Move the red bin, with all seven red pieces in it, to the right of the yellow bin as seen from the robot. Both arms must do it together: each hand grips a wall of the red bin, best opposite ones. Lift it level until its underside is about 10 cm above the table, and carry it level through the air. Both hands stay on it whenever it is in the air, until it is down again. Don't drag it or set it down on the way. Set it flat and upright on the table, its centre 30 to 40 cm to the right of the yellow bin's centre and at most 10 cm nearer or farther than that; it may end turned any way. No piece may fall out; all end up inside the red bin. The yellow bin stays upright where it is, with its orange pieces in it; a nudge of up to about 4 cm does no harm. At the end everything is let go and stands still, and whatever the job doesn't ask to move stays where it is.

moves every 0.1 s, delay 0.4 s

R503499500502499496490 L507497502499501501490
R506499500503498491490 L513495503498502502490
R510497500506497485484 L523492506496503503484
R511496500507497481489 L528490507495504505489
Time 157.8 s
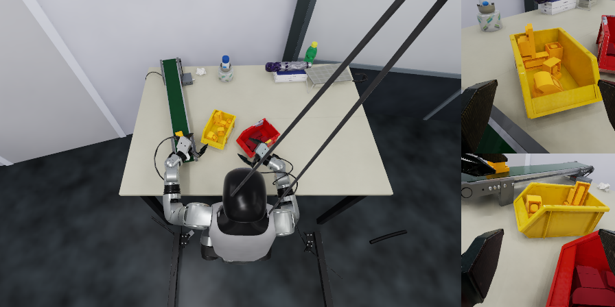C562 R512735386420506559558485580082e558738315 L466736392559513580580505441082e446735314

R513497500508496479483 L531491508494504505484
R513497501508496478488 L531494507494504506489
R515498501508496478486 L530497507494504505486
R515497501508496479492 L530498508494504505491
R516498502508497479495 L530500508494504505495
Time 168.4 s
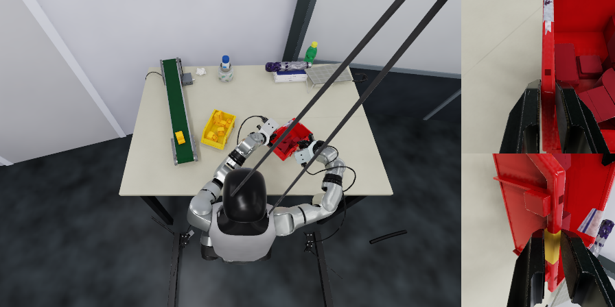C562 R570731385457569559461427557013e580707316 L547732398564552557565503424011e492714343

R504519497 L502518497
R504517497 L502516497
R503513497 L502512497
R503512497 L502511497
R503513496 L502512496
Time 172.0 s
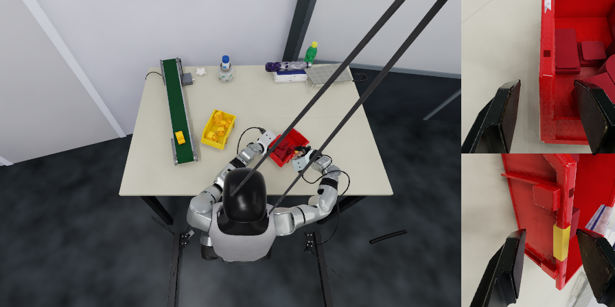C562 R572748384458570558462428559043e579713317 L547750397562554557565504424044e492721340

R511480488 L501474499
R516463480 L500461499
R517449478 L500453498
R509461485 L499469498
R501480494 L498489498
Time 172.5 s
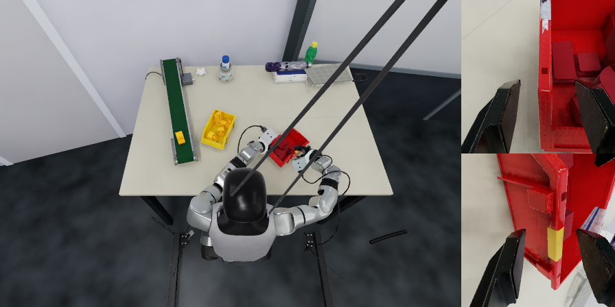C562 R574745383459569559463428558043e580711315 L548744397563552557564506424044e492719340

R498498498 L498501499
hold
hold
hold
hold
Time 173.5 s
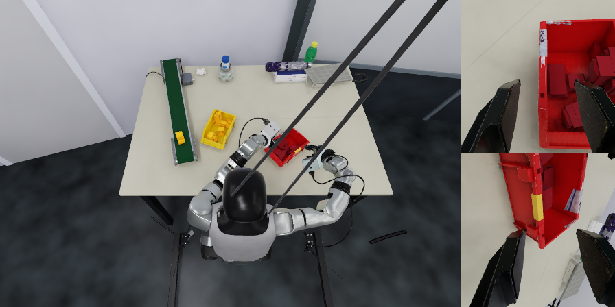C562 R578732377457568560463427557043e583705310 L549733397563552557564505424044e493715342

hold
hold
hold
hold
hold
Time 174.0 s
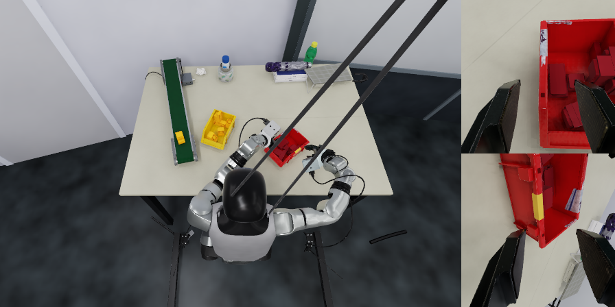C562 R578732377458568560463427557043e583705310 L549733397563552557565505424044e493715342

done
